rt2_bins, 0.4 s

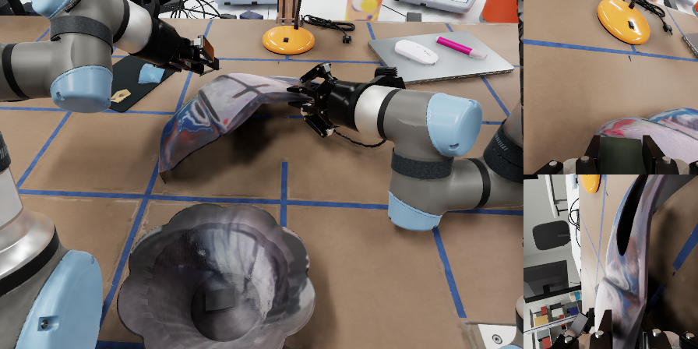R 507 -14 87, 67 66 -34, -33 -15 -93, 22. L 591 167 94, 54 -52 -66, -27 -85 45, 38. Camera -68 11 481, 68 5 -73, 6 -100 -1

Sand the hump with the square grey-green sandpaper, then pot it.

0 127 127 126 128 129 128 254 94 126 126 137 107 154 254
